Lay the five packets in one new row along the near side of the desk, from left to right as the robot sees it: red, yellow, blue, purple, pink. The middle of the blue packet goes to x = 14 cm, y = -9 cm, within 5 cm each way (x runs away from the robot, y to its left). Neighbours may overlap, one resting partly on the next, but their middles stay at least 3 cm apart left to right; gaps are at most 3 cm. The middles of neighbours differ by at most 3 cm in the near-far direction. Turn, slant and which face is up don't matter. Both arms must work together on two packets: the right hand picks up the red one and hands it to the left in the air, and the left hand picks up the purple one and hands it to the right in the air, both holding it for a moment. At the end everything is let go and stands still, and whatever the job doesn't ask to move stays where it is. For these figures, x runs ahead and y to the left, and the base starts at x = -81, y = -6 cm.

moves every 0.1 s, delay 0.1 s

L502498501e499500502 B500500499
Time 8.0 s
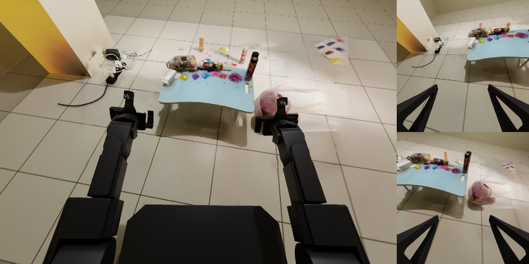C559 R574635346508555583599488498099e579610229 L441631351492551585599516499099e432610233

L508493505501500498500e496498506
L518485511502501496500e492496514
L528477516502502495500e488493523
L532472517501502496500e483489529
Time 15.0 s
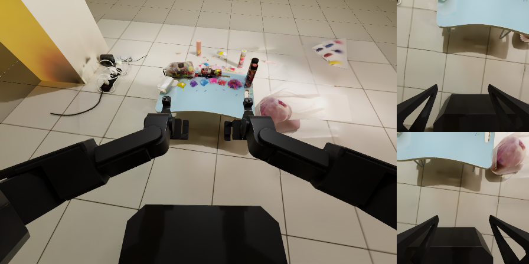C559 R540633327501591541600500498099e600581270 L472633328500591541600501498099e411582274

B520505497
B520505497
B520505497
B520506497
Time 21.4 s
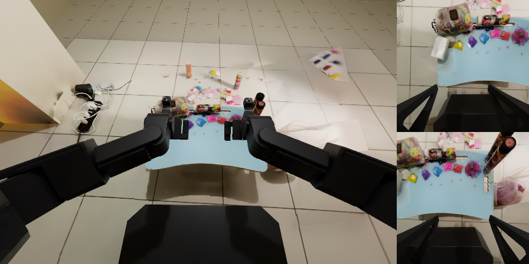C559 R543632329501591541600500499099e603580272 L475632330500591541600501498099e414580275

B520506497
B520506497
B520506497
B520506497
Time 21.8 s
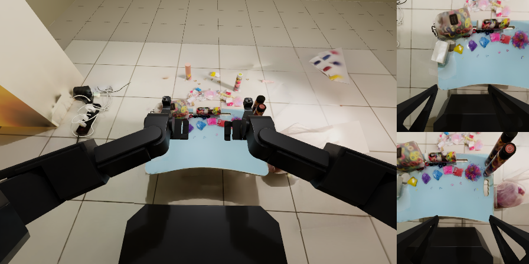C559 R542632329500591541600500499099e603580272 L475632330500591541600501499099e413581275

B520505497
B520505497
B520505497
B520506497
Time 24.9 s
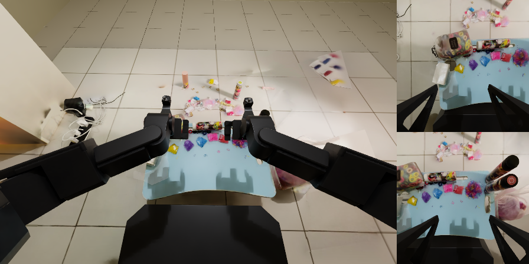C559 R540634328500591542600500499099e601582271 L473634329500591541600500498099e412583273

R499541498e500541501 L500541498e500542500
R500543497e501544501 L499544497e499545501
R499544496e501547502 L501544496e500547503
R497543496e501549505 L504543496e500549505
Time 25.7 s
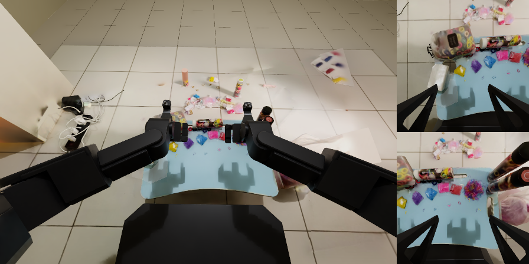C559 R544638330502590543600499498099e602582269 L474638332500591542600501497099e414583273

R495526498e504543512 L505527497e495544512
R494524499e504541512 L505524498e495542512
R495523498e504540511 L505524498e496540511
R494522499e504538511 L505523498e495539510
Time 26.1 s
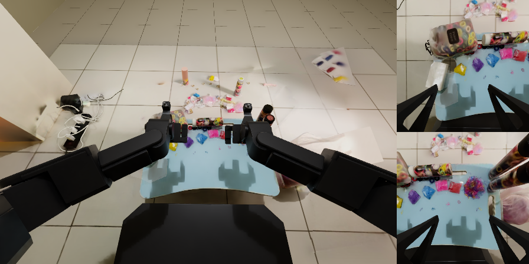C559 R545640329502591541600499498099e602583269 L474639331499591541600501499099e415584273

R493519500e504536511 L504522499e495537510
R494519500e504535510 L504520500e496535510
R493520499e503534509 L504520501e496533510
R495521499e503533508 L503520501e496532509
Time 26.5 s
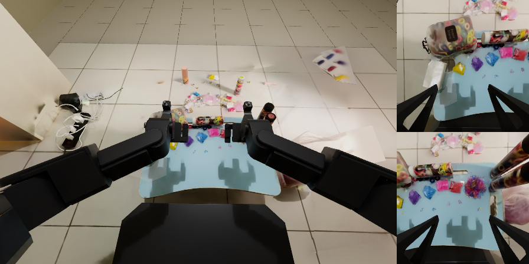C559 R547640332501591541600500498099e605585272 L478640332500592540600500499099e418586275

R496520500e503531508 L502521500e496531508
R497520500e503530507 L501521500e496530506
R498520500e503528506 L500521500e496529505
R499520499e504527505 L498521501e496527504
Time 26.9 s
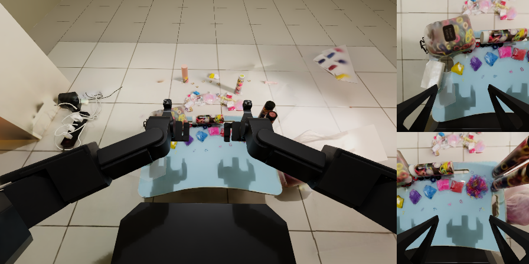C559 R544636326500591541600501498099e603582267 L477636326501592540600500499099e416583271

R500520500e503526504 L498521501e496526504
R499520500e502526503 L498521501e496525503
R499520500e502525502 L498521501e497524502
R499520499e501523501 L498521501e497523501
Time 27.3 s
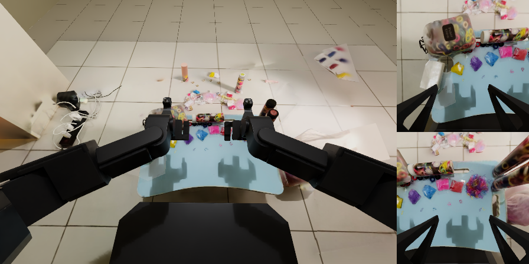C559 R541633329501591541600501498099e600580271 L474633329501592540600500499099e412581274

R499520500e501522501 L498521501e498521500
R499518499e501520500 L498519500e498519500
R500516499e501517500 L498516500e498516500
R499512500e501514500 L498513500e498513500
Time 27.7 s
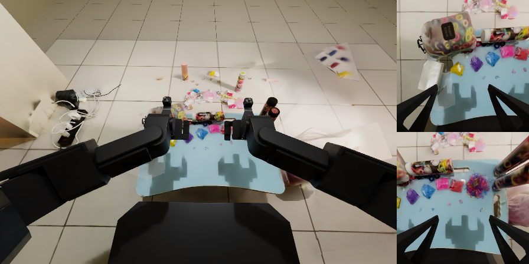C560 R541636326500591541600500498099e601583269 L474636327501592540600500498099e412584272

R499510499e501511500 L498510500e498510500
R500507498e501508500 L497508498e498508500
R500505498 L498505499
R500505498 L498505498
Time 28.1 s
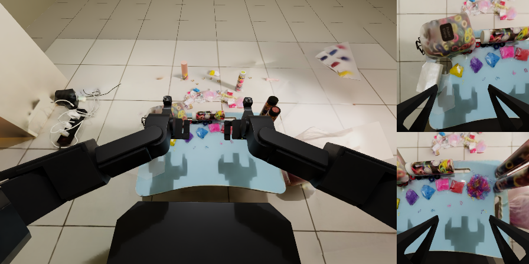C560 R541635327500591542600500499099e601583269 L475635328501591542600500497099e412584273

R500505498 L498505498
R500505498 L498505498
R500505498 L498504499
R500503498 L499503499
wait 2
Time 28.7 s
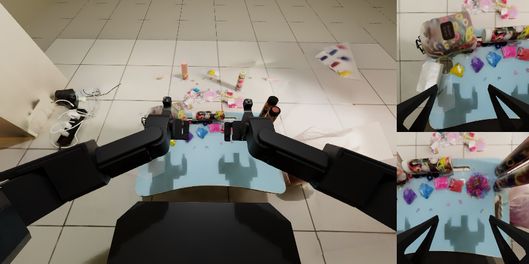C560 R541636326501591541600500498099e601583268 L474636328501591541600500498099e412584272

hold
R493503502499496500460 L493501496
R486505504498492500460 L486501491
R472510508496486499460 L471501483
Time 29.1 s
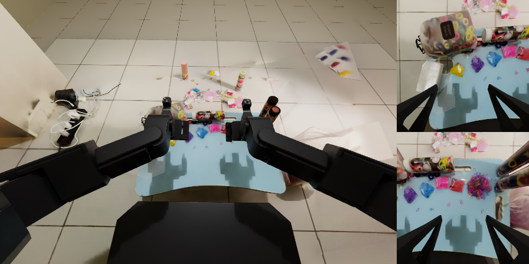C560 R540637326500591541600500501086e601583268 L474636328501591541600500498099e412584272

R458514511494480498460 L463499479
R450515514494477498463 L469497481
R450517514493477497478 L478497484
R454519515493477496500 L494496492
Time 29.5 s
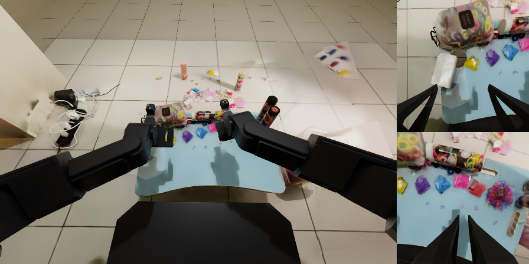C560 R524643330490594532595499531014e592582277 L459638321498591541600502499099e401582263

R454519516494477496500 L500497496
R464524521495480497500 L502497499
R473531524495483497500 L501498499
R492530523496492496500
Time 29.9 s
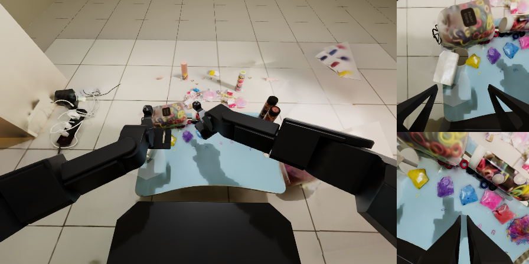C560 R507649335483596521581501559011e579579287 L459637320500591541600501499099e399582261

R503525520498498496500
R504513511
R502505505
R496497502
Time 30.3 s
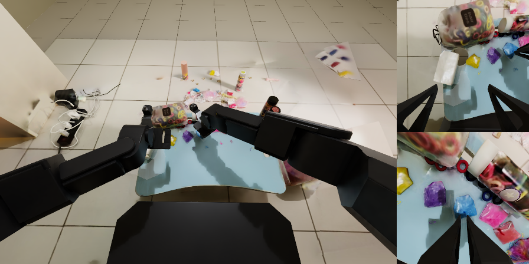C560 R506659341485598517576500565011e569577291 L459637319500591541600501498099e399582261

R494496501
R494496501
R494496501
R494497501
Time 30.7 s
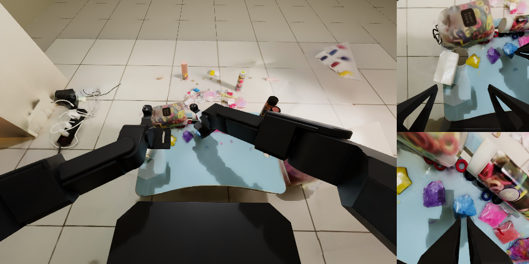C560 R507659341486598516576500565011e569577291 L459637319500591541600501498099e399582261

R495499500
R497500499
hold
hold
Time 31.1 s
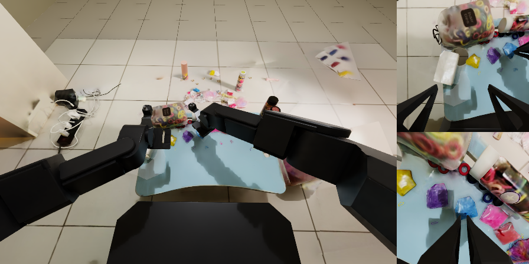C560 R505658341485597516575500566011e568576292 L459637319500591541600501498099e399581261

hold
R502502504
R502503506
R503504509
R502504508
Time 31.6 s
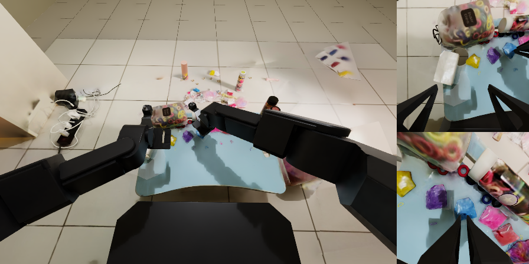C560 R505658343485597517575501566011e568576292 L459637319500591541600501498099e399581261

R502504508
R502506505
R502507503
R502508500
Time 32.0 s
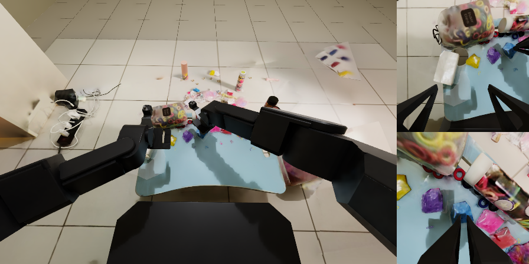C560 R505659345485597517575500566011e566575293 L459637319500591541600501498099e399581261

R501507499
R501507498
R501507498
R500507498
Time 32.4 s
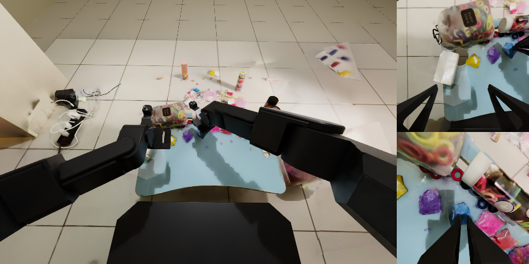C560 R506660346485597517575500566011e565575293 L459637319500591541600501498099e399581261

R500507497
R500507497
R501507497
R501508498
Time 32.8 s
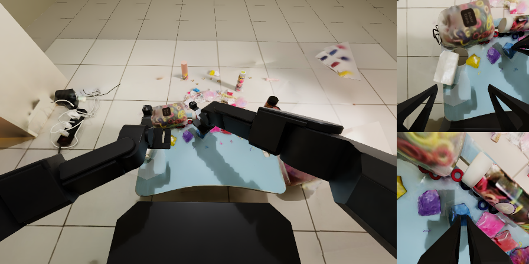C560 R505661346485597517575500566011e564575293 L459637319500591541600501498099e399581261

R501508498
R501507497
R501507497
R502508497
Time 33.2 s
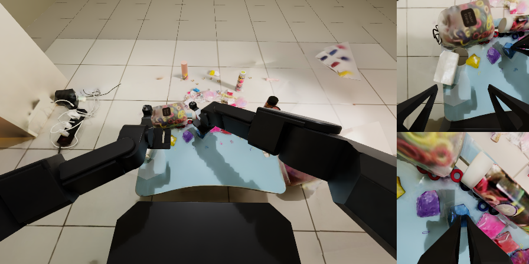C560 R505662346484597517575500566011e563575293 L459637319500591541600501498099e399581261

R502509497
R500500500500500500500
R500500500
hold
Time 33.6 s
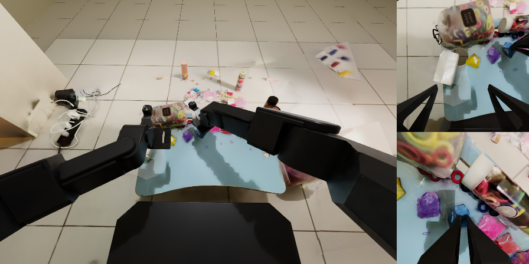C560 R505662346484597518575500566011e563575293 L459637319500591541600501498099e399581261

R500502498
R502509493
R504514488499500499500
R503512483
R501512476
R498511471
R502512471
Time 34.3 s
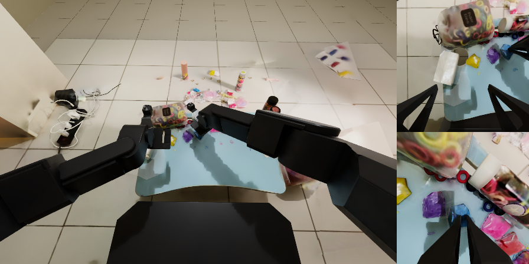C560 R502662344483597519576500565011e563577292 L459637319500591541600501498099e399581261

R506510479
R508507486
R510501491
R509495494
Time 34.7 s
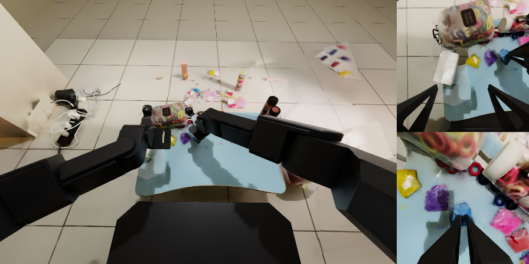C560 R501662339483597518575501566011e565579290 L459637319500591541600501498099e399581261

R507490497496493495531
R504489499493485491531
R503492508495485491540
R502498511496488492526
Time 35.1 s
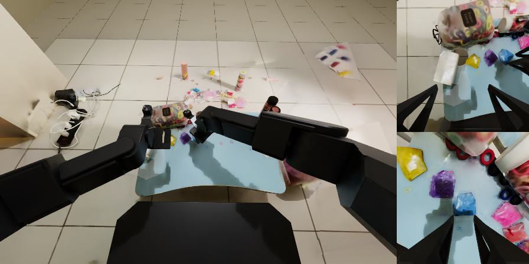C560 R503659335490599508565501576044e566576293 L459637319500591541600501498099e399581261

R502507503496492493523
R503509501497495495511
R505507501498498497506
R505503504
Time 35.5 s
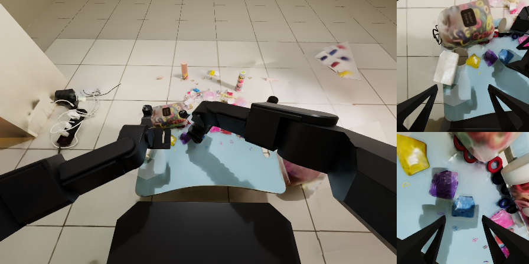C560 R503660336496600502555501583071e560572296 L459637319500591541600501498099e399581261

R502500503
hold
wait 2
R496502497500504500500
R493502493500507500500
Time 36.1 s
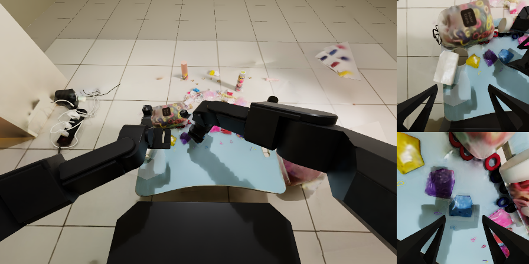C560 R504660337497600502557500582071e560572296 L459637319500591541600501498099e399581261

R491505491500504501500
R490508490
R492510492
R496511495
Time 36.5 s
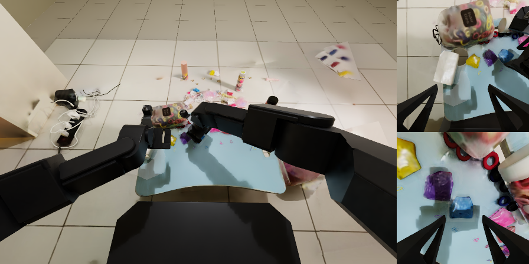C560 R502661336498600503560499580071e559573296 L459637319500591541600501498099e399581261

R501510497
R504511496
R502511497
R501511496
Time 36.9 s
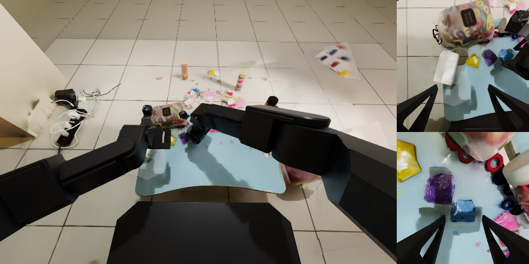C560 R502662337497600503561499579071e557573295 L459637319500591541600501498099e399581261

R500510495
R501507495499500499495
R502506496499500499495
R501505496500499500494
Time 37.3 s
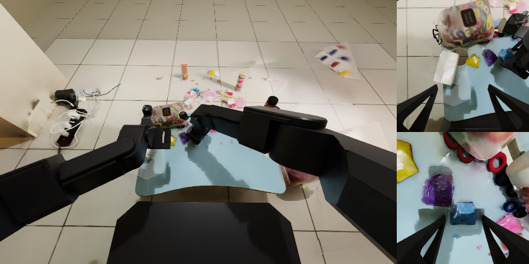C560 R501664337497600503561500579069e556573295 L459637319500591541600501498099e399581261

R501505496500499500494
R501505496500500500494
R502504496500500499494
R502504496499500499494
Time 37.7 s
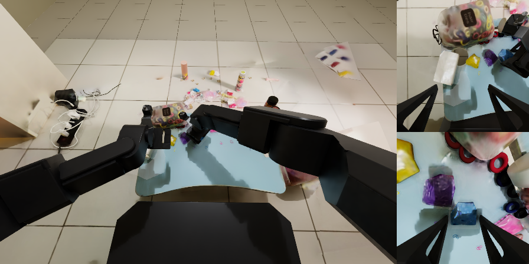C560 R501664336497600503561500580060e555573295 L459637319500591541600501498099e399581261

R502504497500500500494
R502504498500500500494
R503504498500500500494
R503504498500500500494
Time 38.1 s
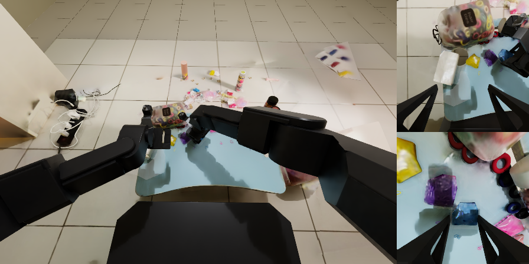C560 R501664336497600503560500580052e555574295 L459637319500591541600501498099e399581261

R504504498499501499494
R503504498499501499494
R504504498500501500495
R504504498500501500494
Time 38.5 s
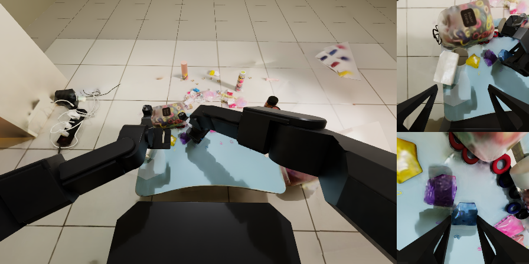C560 R501664336496600503560500580048e555574295 L459637319500591541600501498099e399581261

R504504498499501499507
R502504498
R504504498
R505499496
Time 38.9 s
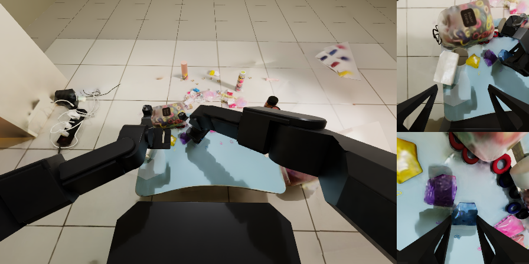C560 R501664336496600503560500580047e556574295 L459637319500591541600501498099e399581261

R505493494
R506485484500502501500
R510480478500503501500
R511485468500503503500
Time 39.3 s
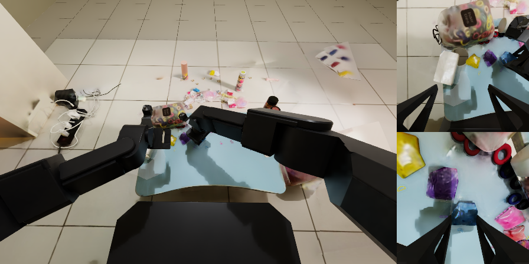C560 R503661332500600502563499577047e560575294 L459637319500591541600501498099e399581261

R508491463501505503500
R507495457500505503500
R508495457500504503500
R511495461500505503500 L506503502498497499495
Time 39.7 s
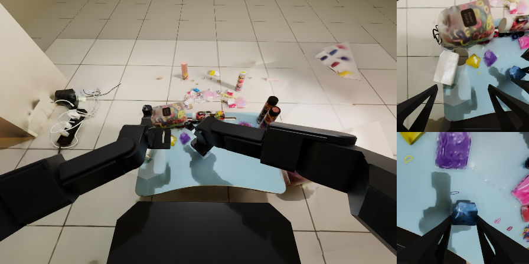C560 R507659318499600503570499571047e573580287 L459637319500591541600501498099e399582262

R512496462500505502500 L512506505496494498495
R510503467500504502500 L527512510493489497494
R507508471500502502500 L540515517491485496494
R507511482e507505493 L548517521489483495494
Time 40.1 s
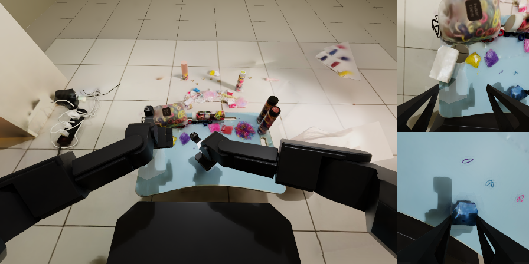C560 R511660304498600503575500566047e580585280 L462640320497594533599499511092e406584265

R507512489e504502497 L547521520487481495494
R506507496499500500516 L544523521487480496494
R506503501499501499516 L543523521487480497494
R507502500499501499511 L534528523488483497494
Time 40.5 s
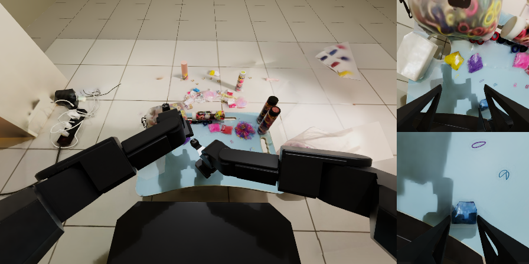C560 R511663300497600504575500566051e581586278 L478646326497598518594496533083e425590274

R506501501 L525533524490485498494
R506495500 L509531517492489500494
R506490501 L504525510494493500495
R504481501 L501514505497496500500
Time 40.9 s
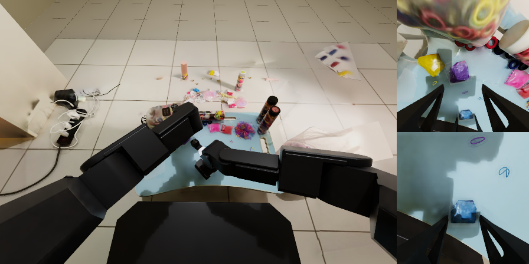C560 R512663300498600503575500566061e581586278 L488657335499600505586498551073e445591280

R501475502 L504505500498498500500
R498476505 L508500500
R499481506 L510499500
R501489504 L510499500
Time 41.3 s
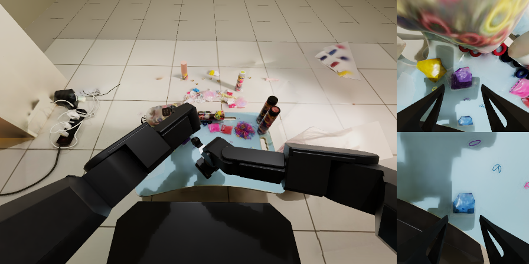C560 R512657299498600501575501566061e583584279 L486659336498600504584500554072e447591280

R502492504e504493507 L510499500
R503495505e503493506 L508499501
R503495505 L503500501
R502497502
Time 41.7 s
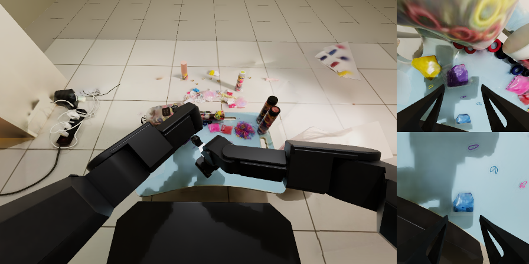C560 R512655299498600502576501565061e584583281 L488659336499600504585499553072e448591280

R502497502
R502497502
R501498502
hold
